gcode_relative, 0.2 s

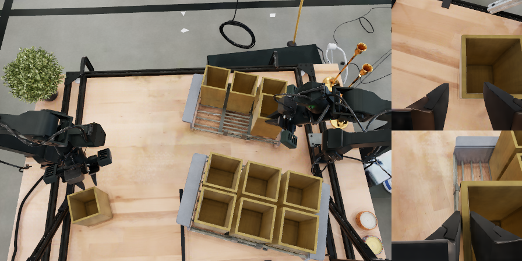R 56 -230 221, 18 67 -72, 97 -25 0, 6. L -109 306 184, -55 -16 -82, -29 96 0, 29. Camera -288 1 1034, 36 -1 -93, -4 -100 0

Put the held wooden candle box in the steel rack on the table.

T1 G91 G1 X3.7 Y-3.1 Z-4.8 A0.1 B0.0 C-0.1 S0.0
T2 G91 G1 X-2.8 Y-0.6 Z-5.0 A0.0 B0.0 C-0.2 S30.2
